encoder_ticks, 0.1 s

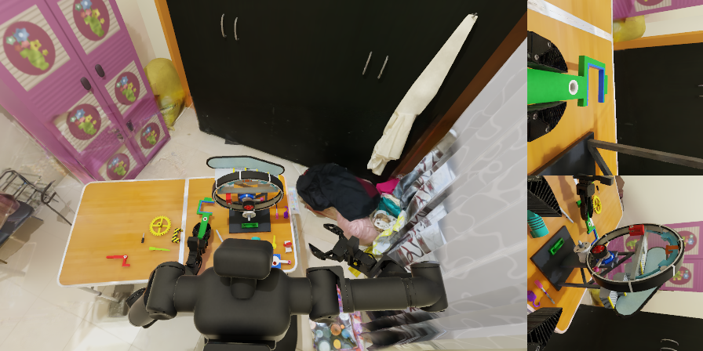R joints 2 -103 67 -114 -53 -57 7, 301 -275 327, 61 75 -27, 78 -63 0, 105. L joints 6 34 -40 -72 33 -30 21, 430 261 58, 95 -6 -29, -6 -100 0, 36. Camera -142 -42 1521, 52 -1 -85, 2 -100 2
2068,874,2809,754,1447,1404,2133,105,2111,2429,1594,1230,2427,1706,2284,36

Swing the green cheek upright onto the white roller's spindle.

2067,880,2806,760,1460,1406,2132,65,2117,2435,1593,1221,2425,1705,2284,0
